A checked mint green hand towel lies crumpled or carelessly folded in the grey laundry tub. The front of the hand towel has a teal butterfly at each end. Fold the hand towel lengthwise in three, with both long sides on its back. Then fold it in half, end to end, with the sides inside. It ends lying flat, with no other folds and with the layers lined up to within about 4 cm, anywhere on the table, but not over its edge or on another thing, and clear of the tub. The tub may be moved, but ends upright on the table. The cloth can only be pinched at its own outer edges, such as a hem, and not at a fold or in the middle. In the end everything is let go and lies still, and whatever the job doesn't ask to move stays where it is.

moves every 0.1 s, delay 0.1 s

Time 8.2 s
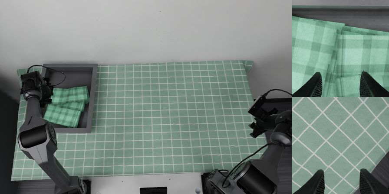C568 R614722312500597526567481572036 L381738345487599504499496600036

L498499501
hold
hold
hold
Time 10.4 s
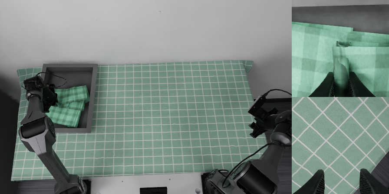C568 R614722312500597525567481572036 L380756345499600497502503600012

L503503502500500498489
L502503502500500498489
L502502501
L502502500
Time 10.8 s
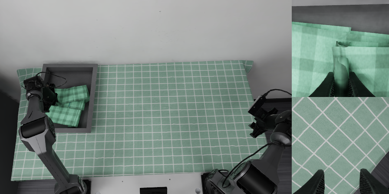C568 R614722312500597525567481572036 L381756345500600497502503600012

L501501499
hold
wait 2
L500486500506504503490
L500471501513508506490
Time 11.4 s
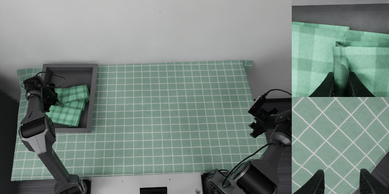C568 R614722312500597525567481572036 L381756345501600497503503600012

L500460501518511509490
L500453504520513510490
L501455503519515511490
L503458501517517511490
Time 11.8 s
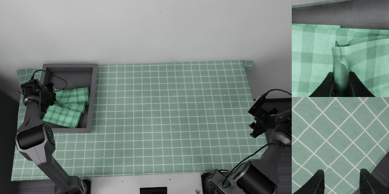C568 R614722312500597525567481572036 L381744345492598516517485597012

L504461499515519511490
L505462498514519512490
L506462498514520512490
L506461498514519512490
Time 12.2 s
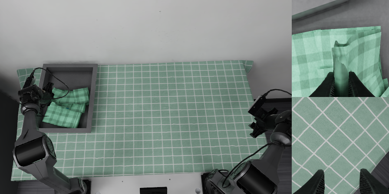C568 R614722312500597525567481572036 L382733344486594532539476589012

L507461497514519513490
L507460497514519514490
L507460496514518515490
L508460495514518515490
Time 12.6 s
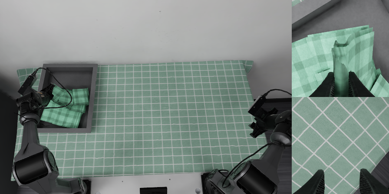C568 R614722312500597525567481572036 L385722343483586547561472574012

L508459495514517515490
L509459494514517516490
L509458494514517516490
L508458494515517516490
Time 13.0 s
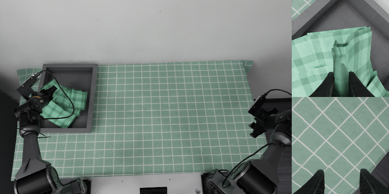C568 R614722312500597525567481572036 L389711341481577561579475556012

L508457494515516516490
L509456493516515516490
L511454492517514517490
L511453491517514517490
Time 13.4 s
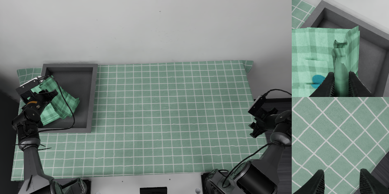C568 R614722312500597525567481572036 L392699339483564575591482536012

L511452490518513517490
L512452489518513517490
L513449488519511515490
L514447487520511513490
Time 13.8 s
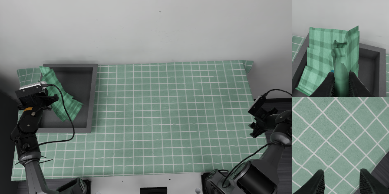C568 R614722312500597525567481572036 L397685336487547587598494518012

L517443485521510509490
L520440483523510506490
L516457487516507503490
L511476492509504501490
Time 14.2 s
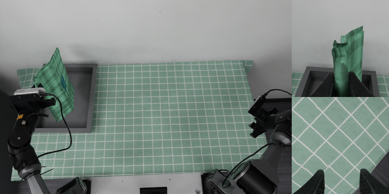C568 R614722312500597525567481572036 L401668332492526596600501508012

L506490496504502500490
L504494497
L503494497
L503495497
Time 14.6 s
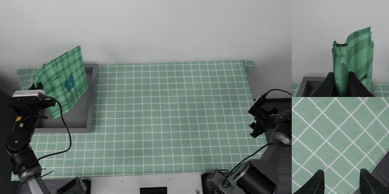C568 R614722312500597525567481572036 L402667332494524597600501506012

L503496498
L502497499
hold
hold
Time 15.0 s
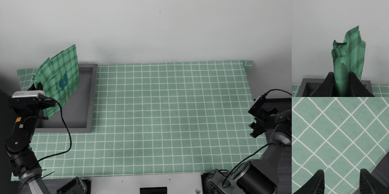C568 R614722312500597525567481572036 L403666332494523597600501506012

hold
hold
hold
hold
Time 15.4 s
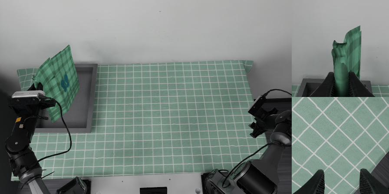C568 R614722312500597525567481572036 L403666332494523597600501506011

hold
hold
hold
hold
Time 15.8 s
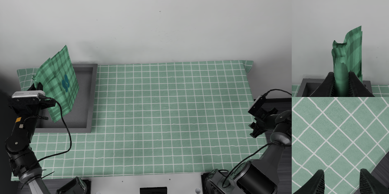C568 R614722312500597525567481572036 L403666332494523597600501506011

hold
hold
hold
hold
